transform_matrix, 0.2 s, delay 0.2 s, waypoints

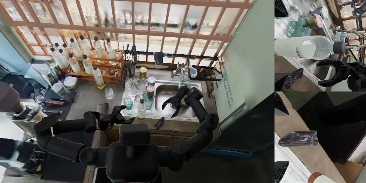R 395 -255 102, -45 43 -78, 68 73 1, 91. L 362 22 197, 54 -73 -42, -80 -60 0, 108. Camera -169 -21 1292, 55 0 -84, 1 -100 0
right matrix: -0.579 0.683 -0.446 0.395 0.530 0.731 0.431 -0.255 0.620 0.013 -0.784 0.102; gripper: 0.091
left matrix: 0.249 -0.804 0.540 0.362 -0.342 -0.595 -0.727 0.022 0.906 -0.004 -0.423 0.197; gripper: 0.108

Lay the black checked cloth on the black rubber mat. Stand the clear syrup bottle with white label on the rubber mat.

right matrix: -0.584 0.674 -0.452 0.394 0.528 0.739 0.419 -0.254 0.617 0.006 -0.787 0.099
left matrix: 0.251 -0.805 0.537 0.362 -0.343 -0.593 -0.728 0.016 0.905 -0.001 -0.425 0.192
